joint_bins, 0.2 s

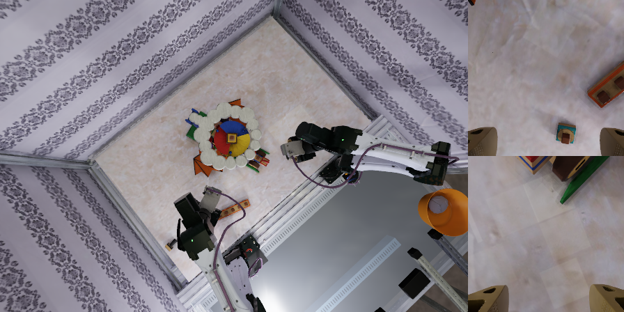R joints 29 65 45 -49 -12 -34, 195 -154 105, 19 35 -92, 91 -42 3, 50. L joints -7 77 69 -72 2 55, 251 260 164, 17 -5 -98, -89 -44 -13, 65. Camera 259 98 950, 9 -6 -99, -65 -76 -1

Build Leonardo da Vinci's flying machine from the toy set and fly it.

98 133 132 117 105 93 134 145 124 112 132 127 146 173
